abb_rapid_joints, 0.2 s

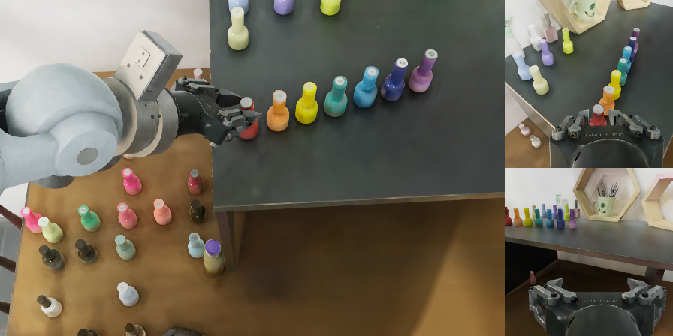R joints -105 67 100 115 30 -26 -72, 297 -469 299, 89 36 -28, 38 -93 1, 102. L joints -66 -50 102 -115 -125 22 -10, 506 -28 364, 48 -57 -67, -77 -64 0, 32. Camera 92 -15 986, 46 -2 -89, -5 -100 0
T_ROB_R: MoveAbsJ [-105.4,66.9,99.7,115.0,30.0,-26.0,-72.5], vmax, fine, tool0;
T_ROB_R: g_MoveTo 101.8;
T_ROB_L: MoveAbsJ [-66.4,-50.1,101.7,-115.1,-124.6,21.9,-10.4], vmax, fine, tool0;
T_ROB_L: g_MoveTo 31.6;

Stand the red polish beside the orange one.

T_ROB_L: MoveAbsJ [-67.0,-49.7,101.7,-115.3,-124.7,22.4,-10.3], vmax, fine, tool0;
T_ROB_L: g_MoveTo 32.4;
